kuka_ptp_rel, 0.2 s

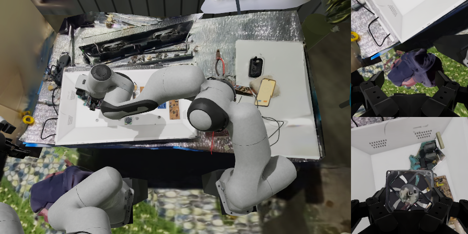R joints 22 52 41 -85 -35 147 -50, 455 365 139, 11 41 -91, 97 -25 0, 76. L joints 33 -44 19 -152 13 112 32, 199 576 318, 4 3 -100, -57 -82 -4, 85. Camera 15 -3 1059, 32 -3 -95, -9 -100 0

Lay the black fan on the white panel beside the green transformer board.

R: PTP_REL {A1 5.67, A2 7.05, A3 1.28, A4 9.97, A5 -0.21, A6 -4.29, A7 -6.91}
R: GRIP(35.6)
